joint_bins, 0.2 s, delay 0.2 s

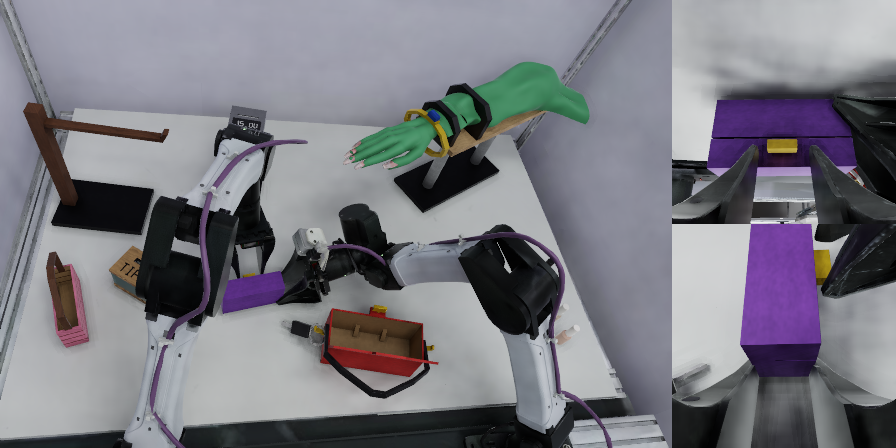R joints 36 130 72 23 -61 -30, 315 102 22, -19 94 -26, 98 20 -1, 36. L joints -18 128 109 -79 6 -30, 342 164 65, -15 -4 -99, 22 -98 1, 39. Camera -118 200 859, 56 -21 -80, -11 -98 18

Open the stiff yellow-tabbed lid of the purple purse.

128 128 128 128 128 128 0 128 128 128 128 128 128 113
